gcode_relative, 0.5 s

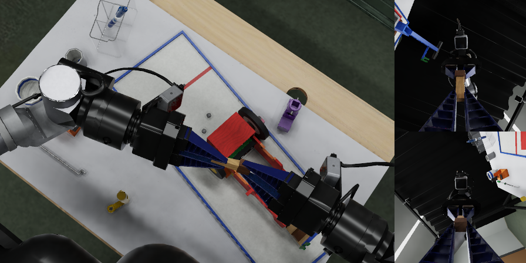R 326 29 289, 1 100 -7, -44 -6 -90, 20. L 309 70 295, 30 -95 -9, 44 6 90, 14. Camera 146 -2 1197, 19 14 -97, 59 -81 0

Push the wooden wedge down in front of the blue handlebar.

T1 G91 G1 X-1.4 Y1.1 Z0.2 A0.0 B0.0 C0.0 S0.0
T2 G91 G1 X0.0 Y0.0 Z0.0 A0.0 B0.0 C0.0 S29.2
